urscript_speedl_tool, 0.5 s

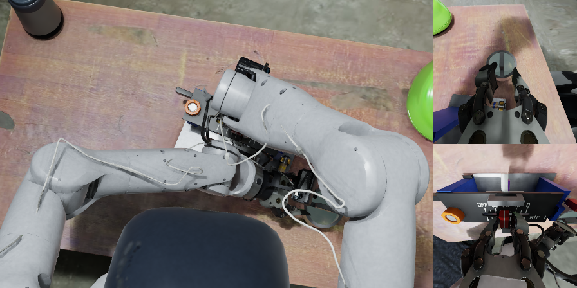R 47 1158 219, -1 100 0, 92 1 -38, 27. L 200 1201 52, 83 49 -27, -28 -4 -96, 29. Camera 1303, 0 99 15, 100 0 0

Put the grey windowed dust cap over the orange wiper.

speedl(in_tool([0.000, 0.000, 0.000, 0.00, 0.00, 0.00]), a=5) # right
rq_move(200) # right
speedl(in_tool([0.001, -0.015, 0.018, 0.03, -0.01, 0.07]), a=5) # left
rq_move(196) # left
